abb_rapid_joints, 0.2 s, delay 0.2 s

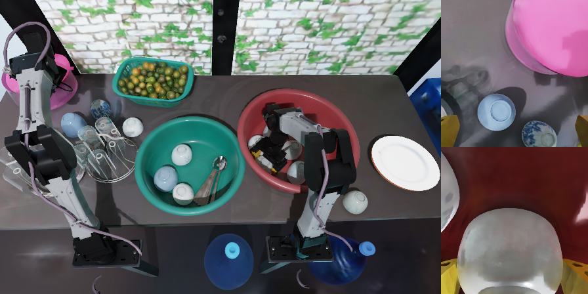R joints 11 109 72 -60 -9 56, 298 -225 33, -15 15 -98, -72 -69 0, 73. L joints 16 125 131 -63 -27 -53, 489 529 233, 35 57 -74, 93 -29 22, 93. Camera -130 -28 891, 50 -3 -86, -3 -100 2
T_ROB_R: MoveAbsJ [10.5,108.7,71.9,-60.3,-9.4,56.1], vmax, fine, tool0;
T_ROB_R: g_MoveTo 72.6;
T_ROB_L: MoveAbsJ [16.2,124.7,130.8,-62.6,-26.7,-53.1], vmax, fine, tool0;
T_ROB_L: g_MoveTo 93.0;

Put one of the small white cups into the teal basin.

T_ROB_R: MoveAbsJ [10.6,103.1,83.1,-74.0,-9.4,56.3], vmax, fine, tool0;
T_ROB_R: g_MoveTo 49.4;
T_ROB_L: g_MoveTo 94.0;
